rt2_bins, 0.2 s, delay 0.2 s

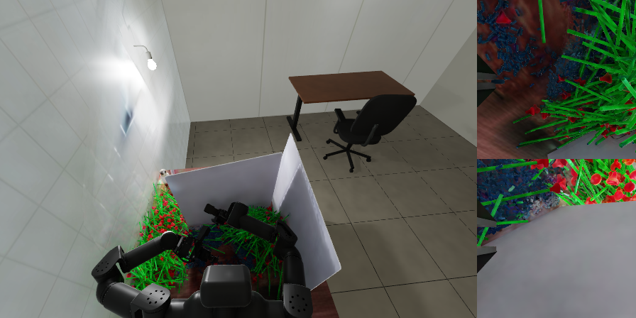R 522 130 179, 35 50 -79, 92 -34 20, 21. L 274 100 186, -4 -60 -80, -45 -70 55, 3. Camera -60 -59 1338, 69 3 -73, 2 -100 -2

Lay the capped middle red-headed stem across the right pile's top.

0 114 134 111 125 132 146 202 128 128 128 128 128 128 255
